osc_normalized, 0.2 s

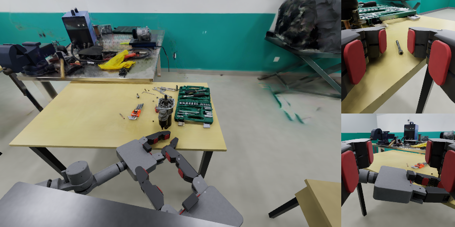R 381 113 206, 66 75 3, 75 -66 -1, 106. L 632 96 22, 77 -61 -21, -63 -78 -5, 48. Base. Head 11 43. Camera 134 12 681, 72 13 -68, 18 -98 -1

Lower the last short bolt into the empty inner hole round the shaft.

[0.000, 0.000, 0.000, 0.000, 0.000, 0.000, -0.99, -0.008, 0.002, -0.001, 0.000, 0.000, 0.000, 0.11, 0.000, 0.000, 0.000, 0.000, 0.000]
